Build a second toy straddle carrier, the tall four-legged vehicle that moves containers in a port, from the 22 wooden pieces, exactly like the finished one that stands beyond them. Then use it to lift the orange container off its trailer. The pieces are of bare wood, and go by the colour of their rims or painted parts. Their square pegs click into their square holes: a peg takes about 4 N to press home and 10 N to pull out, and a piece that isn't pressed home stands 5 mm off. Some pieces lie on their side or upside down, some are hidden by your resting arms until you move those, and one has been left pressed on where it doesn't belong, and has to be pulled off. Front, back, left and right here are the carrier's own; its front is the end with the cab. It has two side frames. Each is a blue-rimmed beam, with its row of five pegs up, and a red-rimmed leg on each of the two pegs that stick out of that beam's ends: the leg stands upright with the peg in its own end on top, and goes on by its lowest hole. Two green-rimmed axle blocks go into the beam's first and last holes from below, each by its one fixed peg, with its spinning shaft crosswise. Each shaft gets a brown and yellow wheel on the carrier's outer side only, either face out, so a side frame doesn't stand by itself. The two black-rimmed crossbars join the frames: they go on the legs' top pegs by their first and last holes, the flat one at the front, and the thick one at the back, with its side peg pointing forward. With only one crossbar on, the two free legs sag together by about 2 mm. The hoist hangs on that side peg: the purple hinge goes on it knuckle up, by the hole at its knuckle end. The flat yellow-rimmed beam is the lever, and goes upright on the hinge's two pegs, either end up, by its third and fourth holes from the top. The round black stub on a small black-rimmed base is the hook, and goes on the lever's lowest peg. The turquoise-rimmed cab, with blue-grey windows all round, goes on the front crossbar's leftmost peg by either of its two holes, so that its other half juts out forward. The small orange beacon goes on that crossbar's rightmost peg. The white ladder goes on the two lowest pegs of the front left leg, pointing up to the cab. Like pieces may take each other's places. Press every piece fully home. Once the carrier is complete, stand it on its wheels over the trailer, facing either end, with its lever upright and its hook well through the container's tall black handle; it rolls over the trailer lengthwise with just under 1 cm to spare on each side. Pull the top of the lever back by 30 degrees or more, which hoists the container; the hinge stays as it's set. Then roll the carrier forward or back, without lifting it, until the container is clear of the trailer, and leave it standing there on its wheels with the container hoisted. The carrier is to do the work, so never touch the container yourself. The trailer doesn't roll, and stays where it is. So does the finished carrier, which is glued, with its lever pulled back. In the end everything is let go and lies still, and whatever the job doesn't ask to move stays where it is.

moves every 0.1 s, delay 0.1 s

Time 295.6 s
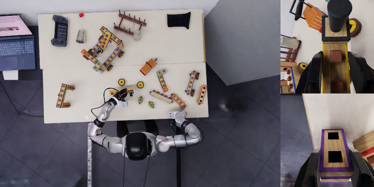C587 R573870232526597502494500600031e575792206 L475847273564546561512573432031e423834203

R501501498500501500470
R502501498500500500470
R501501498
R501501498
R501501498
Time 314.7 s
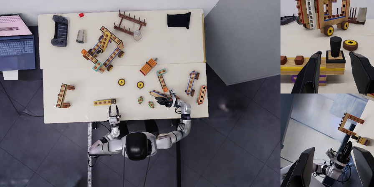C587 R523835257405476517485590542051e569834209 L450856247489500599599500511037e424836175

L505502495
L506502495
L506502496
L504501497
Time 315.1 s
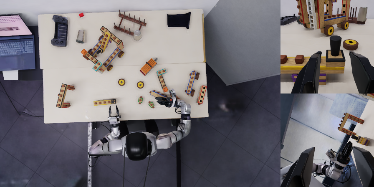C587 R523835257405476517485590542051e569834209 L451857246490500599599500510037e424837175

L503500498
L502500499
hold
hold
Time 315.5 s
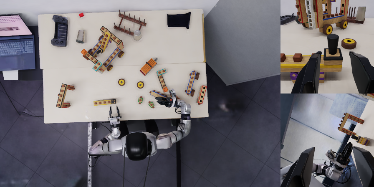C587 R523835257405476517485590542051e569834209 L451857246490501600600500510037e425837175

hold
L500499503
L499499506
L498499514
L497500520
L496500521
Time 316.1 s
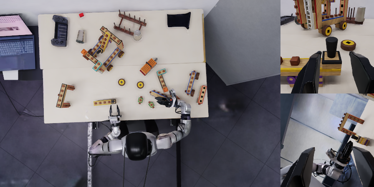C587 R523835257405476517485590542051e569834209 L452856250491500600600499509037e425837177

L494502519
L494502515
L495502512
L496501507500499500464
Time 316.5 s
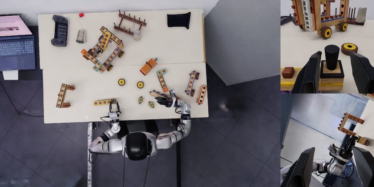C587 R523835257405476517485590542051e569834209 L451856255491501600600499509030e425839180

L496500504500499500464
L496499503500499500478
L497499503500499500484
L497499502500499500484
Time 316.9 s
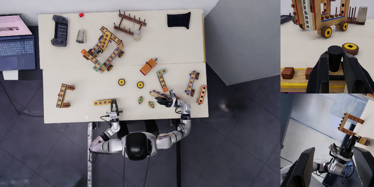C587 R523835257405476517485590542051e569834209 L451857255491501600600499509017e425839181

L497499502501499501484
L497499502
L498499501
hold
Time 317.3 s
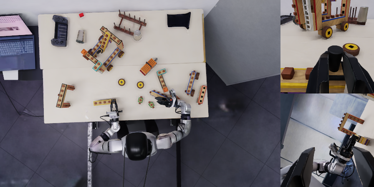C587 R523835257405476517485590542051e569834209 L450857256490501600600499510017e425839181

hold
hold
hold
hold
L500493500
